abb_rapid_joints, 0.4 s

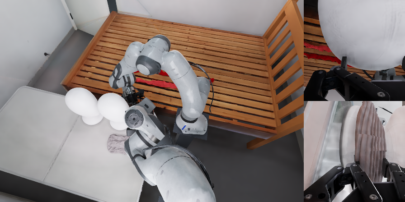R joints -9 39 -6 -120 37 88 -79, 331 -231 261, -59 75 -29, -18 23 96, 35. L joints -43 -14 -16 -146 -34 160 45, 287 -166 482, 15 -49 -86, 96 28 0, 87. Camera 117 213 1290, 13 -50 -86, -97 -26 0
T_ROB_R: MoveAbsJ [-9.0,39.1,-6.4,-120.1,37.2,87.9,-79.0], vmax, fine, tool0;
T_ROB_R: g_MoveTo 35.5;
T_ROB_L: MoveAbsJ [-42.9,-13.5,-16.2,-146.3,-34.4,160.3,45.0], vmax, fine, tool0;
T_ROB_L: g_MoveTo 87.5;

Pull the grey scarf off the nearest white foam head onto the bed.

T_ROB_R: MoveAbsJ [-9.2,38.9,-6.5,-120.0,37.1,87.7,-79.0], vmax, fine, tool0;
T_ROB_R: g_MoveTo 0.1;
T_ROB_L: MoveAbsJ [-43.0,-13.1,-16.2,-146.6,-34.7,160.8,45.5], vmax, fine, tool0;
T_ROB_L: g_MoveTo 87.1;
